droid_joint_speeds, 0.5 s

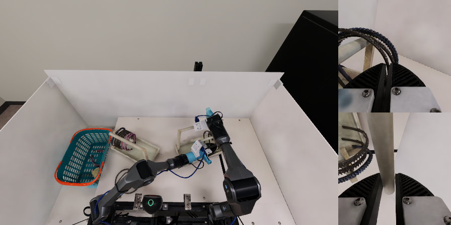R joints 9 91 -85 -24 58 -84, 429 -295 241, 57 -25 -78, 82 28 50, 17. L joints -61 144 -97 11 -42 -24, 328 -324 119, 40 -92 1, -89 -38 25, 3. Camera -61 -38 923, 64 0 -77, 1 -100 1

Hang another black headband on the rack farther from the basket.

[0.00, 0.00, 0.00, 0.00, 0.00, 0.00, 1.00, 0.01, 0.03, -0.04, 0.03, 0.01, -0.03, 0.84]
